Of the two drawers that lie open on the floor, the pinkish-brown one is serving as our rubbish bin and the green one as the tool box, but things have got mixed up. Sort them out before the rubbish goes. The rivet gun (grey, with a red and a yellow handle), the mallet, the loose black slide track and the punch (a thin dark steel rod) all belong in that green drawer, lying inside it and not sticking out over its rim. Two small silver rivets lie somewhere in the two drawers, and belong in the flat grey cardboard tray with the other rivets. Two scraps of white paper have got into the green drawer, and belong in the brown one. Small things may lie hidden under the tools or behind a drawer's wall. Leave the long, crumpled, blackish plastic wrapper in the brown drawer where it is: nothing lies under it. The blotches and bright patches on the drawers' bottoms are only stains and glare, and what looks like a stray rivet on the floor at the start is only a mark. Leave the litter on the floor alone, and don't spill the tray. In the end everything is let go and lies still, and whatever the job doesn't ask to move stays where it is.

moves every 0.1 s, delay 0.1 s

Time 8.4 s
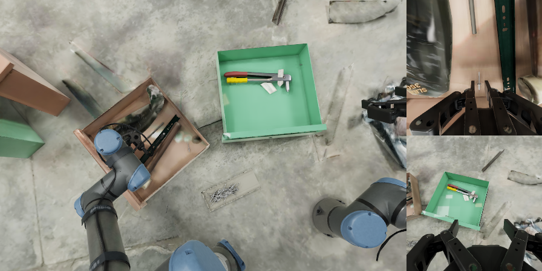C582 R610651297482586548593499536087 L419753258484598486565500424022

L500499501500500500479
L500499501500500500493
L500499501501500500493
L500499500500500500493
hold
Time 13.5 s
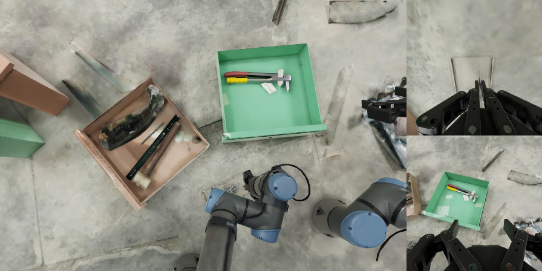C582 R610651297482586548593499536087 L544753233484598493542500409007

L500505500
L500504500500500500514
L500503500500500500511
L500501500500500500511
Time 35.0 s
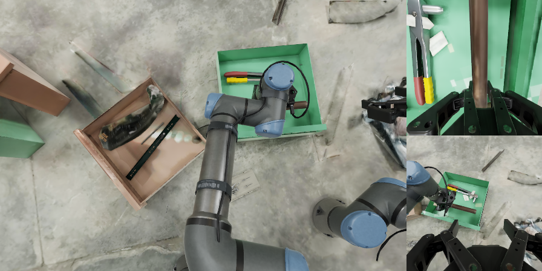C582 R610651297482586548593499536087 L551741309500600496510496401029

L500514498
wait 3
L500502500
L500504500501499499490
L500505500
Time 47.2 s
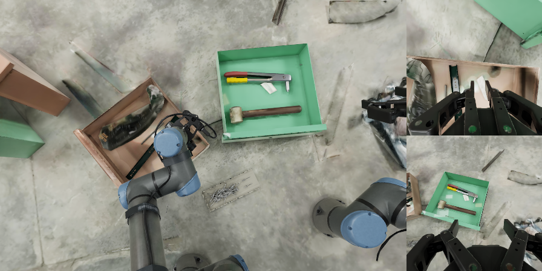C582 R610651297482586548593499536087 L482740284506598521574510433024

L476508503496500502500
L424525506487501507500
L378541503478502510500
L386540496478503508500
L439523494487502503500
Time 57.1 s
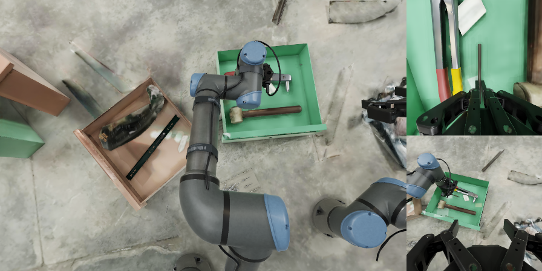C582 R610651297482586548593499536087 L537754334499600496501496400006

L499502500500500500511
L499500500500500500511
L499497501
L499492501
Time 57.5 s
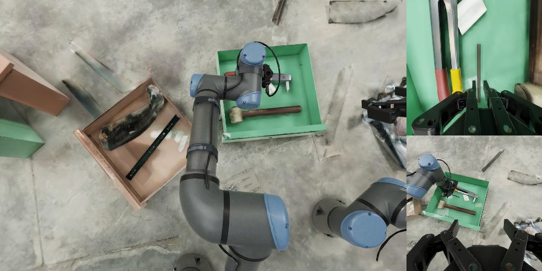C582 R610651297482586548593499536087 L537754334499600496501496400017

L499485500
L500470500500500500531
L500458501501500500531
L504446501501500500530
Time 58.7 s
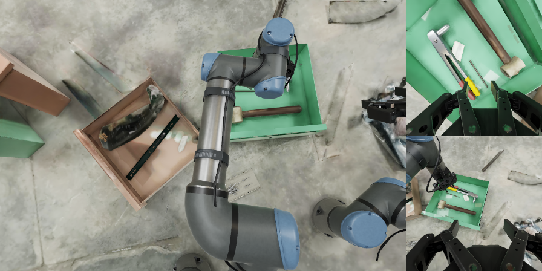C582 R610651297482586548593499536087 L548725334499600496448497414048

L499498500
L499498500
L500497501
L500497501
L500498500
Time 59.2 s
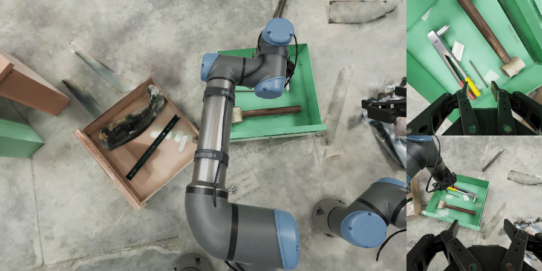C582 R610651297482586548593499536087 L548724334500600497448497415048

hold
hold
L516517503500506500500
L554558507500521499500
L589598505500534498500
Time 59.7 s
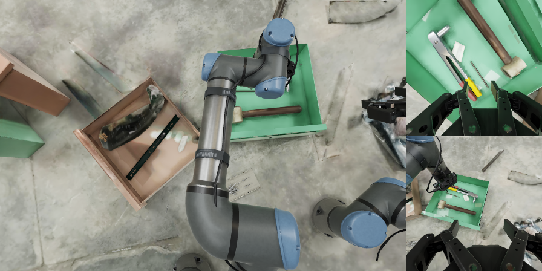C582 R610651297482586548593499536087 L551728335500600497444497417048

L567575501500525498500
L546552497500517499500
L516519499500506500500
L513515499500505500500
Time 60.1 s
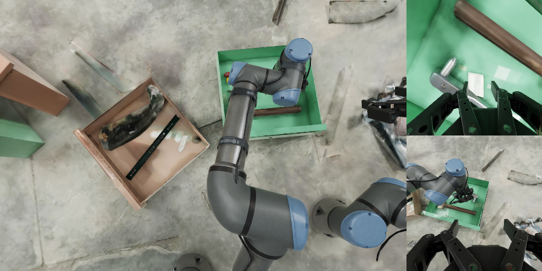C582 R610651297482586548593499536087 L573752335501600497423498437048

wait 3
L499501500
L499502499
L499502499
L499502499
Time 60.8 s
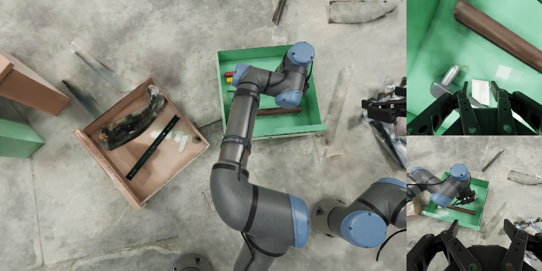C582 R610651297482586548593499536087 L575755335501600497421498438048

L499501499
hold
L499500499
L500500500
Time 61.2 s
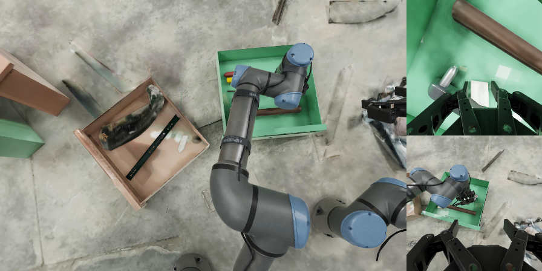C582 R610651297482586548593499536087 L575756334501600497421498438048

hold
L500500501
hold
L500501500
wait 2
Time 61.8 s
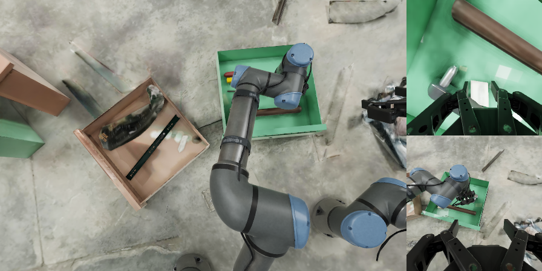C582 R610651297482586548593499536087 L574756334501600497421498438048

hold
L500501500
hold
L500502500
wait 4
L500502500
hold
hold
L500500500
hold
L500499500
hold
L500498500
L500498500
L500498500500500500460
L500498500500500500460
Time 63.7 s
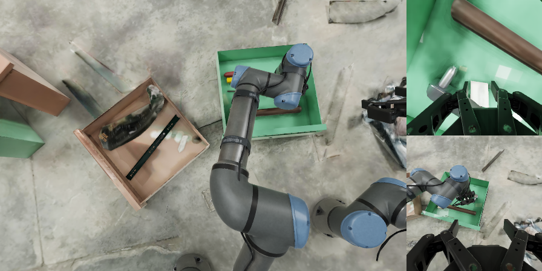C582 R610651297482586548593499536087 L574756334501600497421498438048

L500498500500500500460
L500497500500500500465
L500496500500500500465
L500496500500500500465
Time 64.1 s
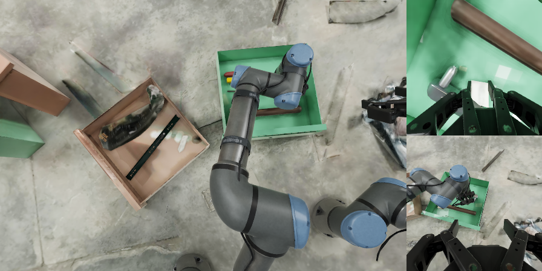C582 R610651297482586548593499536087 L574756334500600496421498438035

L500497500
L500497501
L500497501
L500497501
L500497501
L500497501
L500497501
L500497501
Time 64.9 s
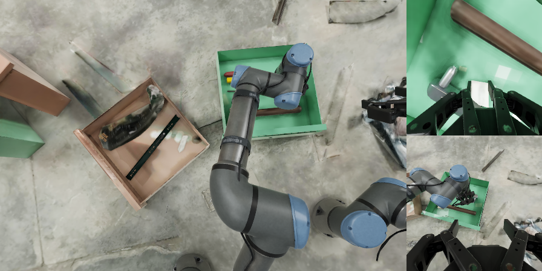C582 R610651297482586548593499536087 L574756334500600496421498438035

L500498500
hold
hold
hold
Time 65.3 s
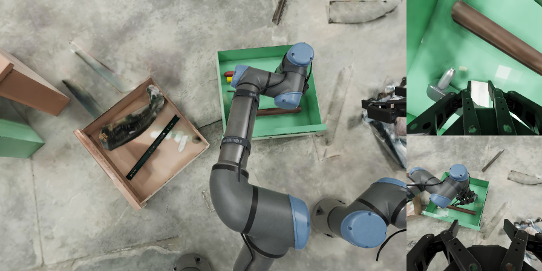C582 R610651297482586548593499536087 L574755334500600496421498438035

hold
hold
hold
hold
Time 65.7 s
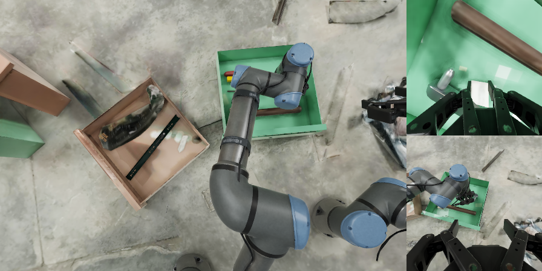C582 R610651297482586548593499536087 L574755334500600496421498438035

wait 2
L500499500
L500498499
L500498495
L500499490
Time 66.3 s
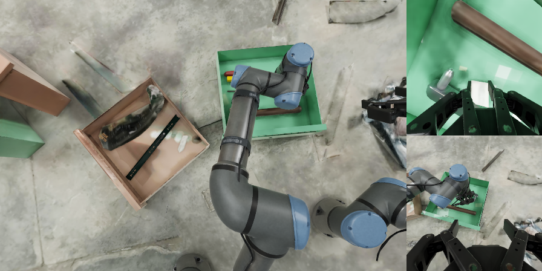C582 R610651297482586548593499536087 L574755334500600497421498438035

L501499487
L501499487
L501499489
L500498491
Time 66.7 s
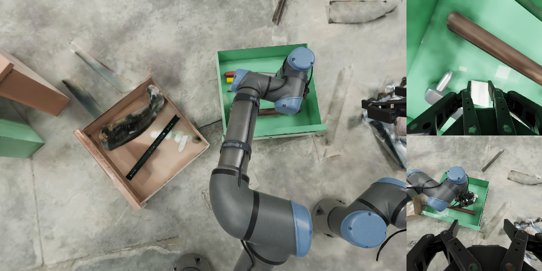C582 R610651297482586548593499536087 L574754330500600497421498438035

L501491495
L501485498
L494475496500492500490
L488469492500484501490
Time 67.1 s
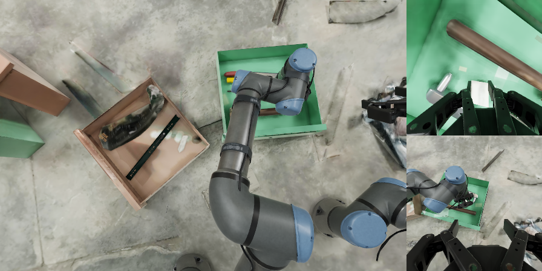C582 R610651297482586548593499536087 L574750328500600497422498438035

L472463483500477501490
L461463477500477501490
L457466475500477501490
L463471479501478501490
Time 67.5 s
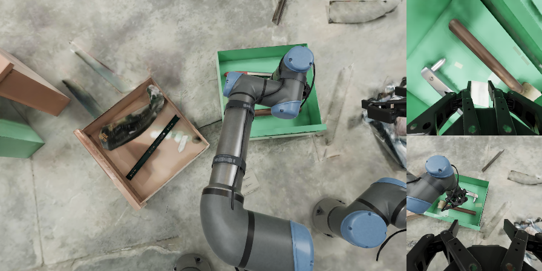C582 R610651297482586548593499536087 L564737322500600497441498420035

L479484488500486501490
L490494495500494500490
hold
L500502500
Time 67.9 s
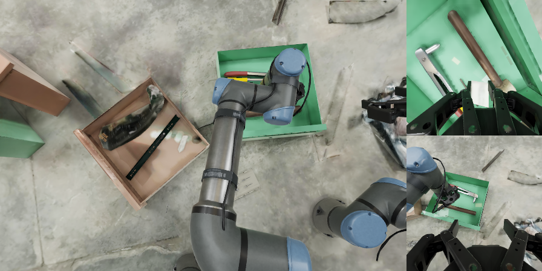C582 R610651297482586548593499536087 L557731318500600498454498411035

L500502499
L500502499
L500502499
hold
L491499499500497501490
L464494496500489501490
L426486489500477501490
L392479477500465501490
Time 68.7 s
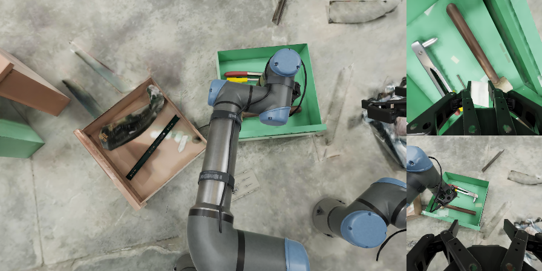C582 R610651297482586548593499536087 L549730317500600498461498408035

L373477462501457502490
L366479445501452503490
L370484429501450503490
L383489418500450502490
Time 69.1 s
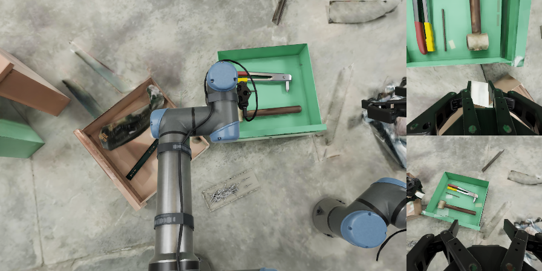C582 R610651297482586548593499536087 L505722302498600498514498401035

L402495415501453502490
L425500422501459502490
L448503436501467502490
L470503459500479501490
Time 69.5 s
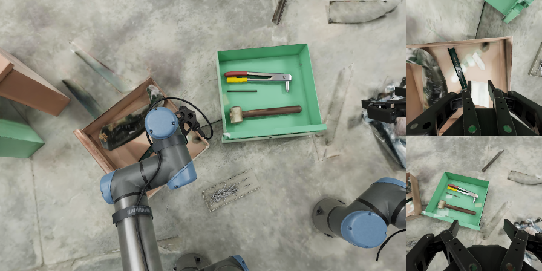C582 R610651297482586548593499536087 L471721273497600498565500424035

L487502481500491501490
L497501496
hold
hold
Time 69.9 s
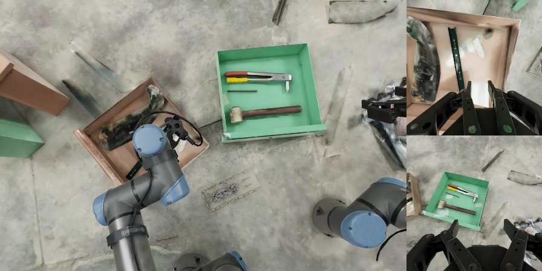C582 R610651297482586548593499536087 L466721265496600498574501433035

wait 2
L499510501
L498533503
L498560504
L500576501
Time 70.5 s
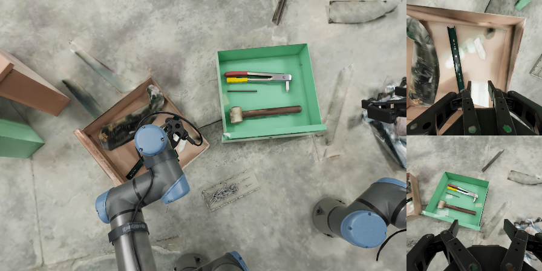C582 R610651297482586548593499536087 L465728266496600498574502433035

L502572497
L503552494
L501525496
L500507498
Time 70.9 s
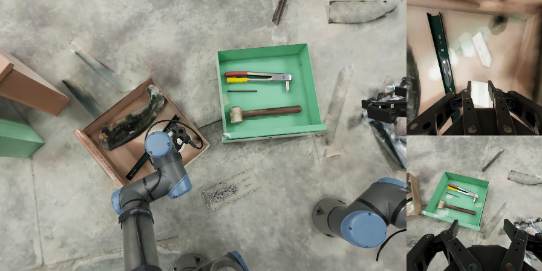C582 R610651297482586548593499536087 L466750265496600498574501433035

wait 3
L500503500499500499490
L501505500
L501506500
L500505500
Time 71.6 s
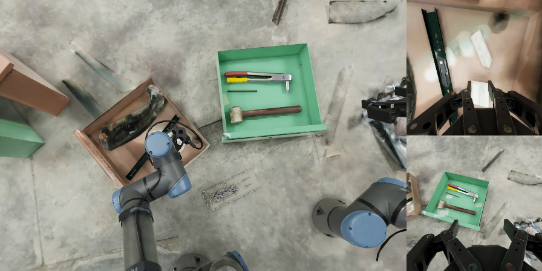C582 R610651297482586548593499536087 L466752265497600497574500433035

L500503500500499500514
L500502500500499500514
L500500500500499500514
L500500500500500500508
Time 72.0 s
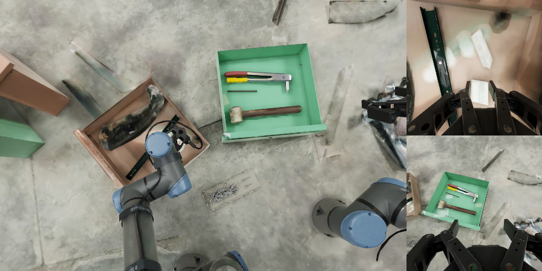C582 R610651297482586548593499536087 L466753265497600497575500434045

L500496500
L500491500
L500481501500500500491
L500474501500500500491
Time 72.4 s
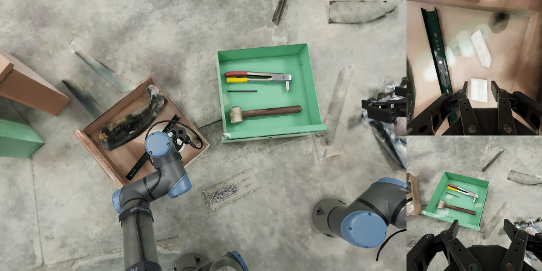C582 R610651297482586548593499536087 L466751265497600496575500434048

L500480501500500500492
L500491501
hold
hold
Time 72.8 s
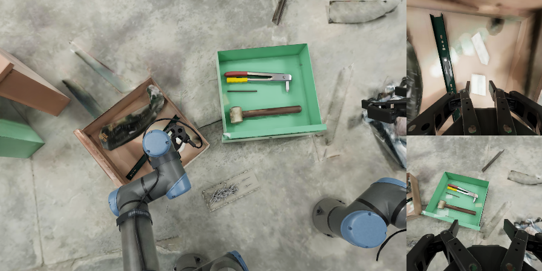C582 R610651297482586548593499536087 L466746265497600496575500434040

L484504510501498500500
L452515527501494500500
L438520533501492501500
L458514521500494500500
L487504506
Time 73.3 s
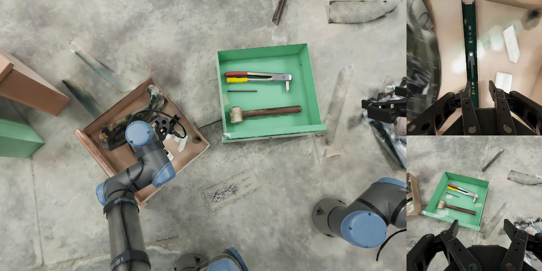C582 R610651297482586548593499536087 L451751273497600497579501439040

hold
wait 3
L500503500
L500509500
L500511500
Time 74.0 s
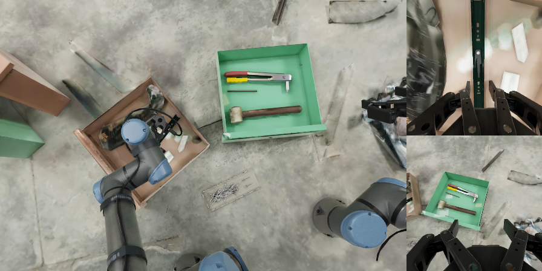C582 R610651297482586548593499536087 L449751274497600497580500440040

L500508499
L500503499
hold
hold
